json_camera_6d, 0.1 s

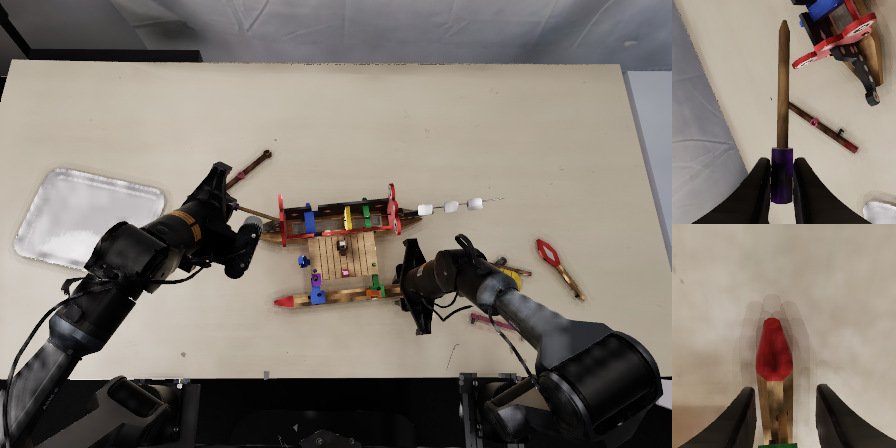R 121 125 904, -27 28 92, 10 96 -26, 32. L -163 -26 728, 22 -29 93, -40 85 36, 10. Camera 933, 2 -34 -94
{"right": {"position": [0.121, 0.125, 0.904], "rotation": [0.956, -0.024, 0.292, 0.105, 0.959, -0.265], "gripper": 0.032}, "left": {"position": [-0.163, -0.026, 0.728], "rotation": [0.892, 0.448, -0.068, -0.397, 0.845, 0.358], "gripper": 0.010}}

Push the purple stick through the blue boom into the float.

{"right": {"position": [0.121, 0.125, 0.904], "rotation": [0.956, -0.022, 0.293, 0.104, 0.959, -0.264], "gripper": 0.032}, "left": {"position": [-0.139, -0.023, 0.746], "rotation": [0.791, 0.612, 0.023, -0.591, 0.753, 0.290], "gripper": 0.000}}
